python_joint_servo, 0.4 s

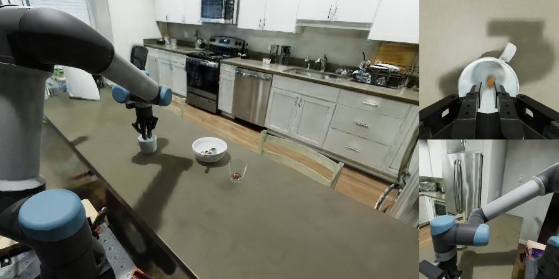R joints -153 -67 101 -124 -90 -66, 462 389 89, -1 0 -100, 100 6 -1, 18. Camera -19 -499 613, 63 61 -48, 71 -70 4
arm.servo_j([-2.664, -1.169, 1.766, -2.162, -1.574, -1.154])
arm.gripper.move(0.018)

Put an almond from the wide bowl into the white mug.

arm.servo_j([-2.721, -1.327, 1.696, -1.942, -1.574, -1.212])
arm.gripper.move(0.058)
